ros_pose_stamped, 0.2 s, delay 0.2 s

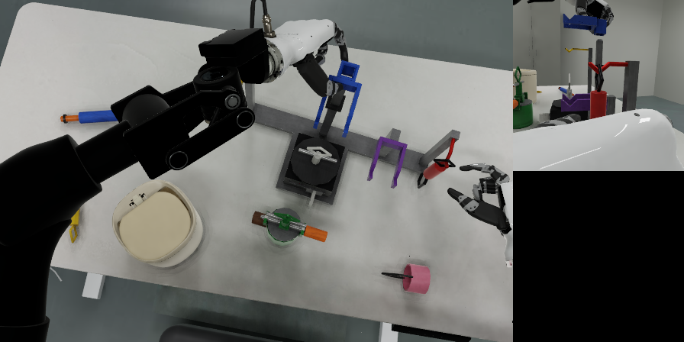R 445 -335 117, 35 93 14, 93 -36 4, 38, tips -42 126 185, -41 181 195, -48 131 147, -67 136 137, -87 143 130. L 530 -96 281, -8 -74 -67, 100 -8 -4, 36, tips 17 106 196, 16 175 199, 28 130 154, 49 134 149, 71 139 144. Camera 182 -23 967, 25 4 -97, 16 -99 0
right_pose: {position: {x: 0.4455, y: -0.3350, z: 0.1172}, orientation: {x: -0.531, y: -0.382, z: -0.630, w: 0.418}}
right_gripper: {position: 0.0382}
right_thumb: {thumb_x: -0.0423, thumb_y: 0.1255, thumb_z: 0.1850}
right_index: {index_x: -0.0414, index_y: 0.1806, index_z: 0.1953}
right_middle: {middle_x: -0.0476, middle_y: 0.1312, middle_z: 0.1472}
right_ring: {ring_x: -0.0673, ring_y: 0.1356, ring_z: 0.1370}
right_little: {little_x: -0.0873, little_y: 0.1431, little_z: 0.1295}
left_pose: {position: {x: 0.5302, y: -0.0958, z: 0.2807}, orientation: {x: 0.664, y: 0.627, z: -0.312, w: 0.263}}
left_gripper: {position: 0.0356}
left_thumb: {thumb_x: 0.0173, thumb_y: 0.1063, thumb_z: 0.1958}
left_index: {index_x: 0.0163, index_y: 0.1752, index_z: 0.1995}
left_middle: {middle_x: 0.0277, middle_y: 0.1297, middle_z: 0.1540}
left_ring: {ring_x: 0.0491, ring_y: 0.1335, ring_z: 0.1485}
left_little: {little_x: 0.0707, little_y: 0.1388, little_z: 0.1444}

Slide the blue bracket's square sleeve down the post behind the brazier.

right_pose: {position: {x: 0.4454, y: -0.3351, z: 0.1172}, orientation: {x: -0.531, y: -0.382, z: -0.630, w: 0.418}}
right_gripper: {position: 0.0453}
right_thumb: {thumb_x: -0.0422, thumb_y: 0.1256, thumb_z: 0.1850}
right_index: {index_x: -0.0415, index_y: 0.1806, index_z: 0.1953}
left_pose: {position: {x: 0.5298, y: -0.0945, z: 0.2722}, orientation: {x: 0.664, y: 0.627, z: -0.312, w: 0.263}}
left_gripper: {position: 0.0184}
left_thumb: {thumb_x: 0.0173, thumb_y: 0.1062, thumb_z: 0.1958}
left_index: {index_x: 0.0163, index_y: 0.1749, index_z: 0.1995}
